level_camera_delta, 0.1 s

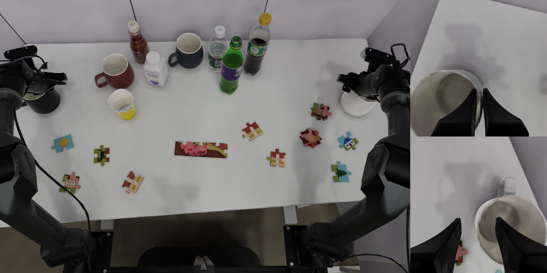R 462 765 447, 14 89 43, 94 2 -34, 45. L -451 772 449, -14 90 41, 95 1 31, 8. Camera 848, 2 94 35, 100 -2 0

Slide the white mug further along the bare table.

R500507500498500500501 L500500500500500500493
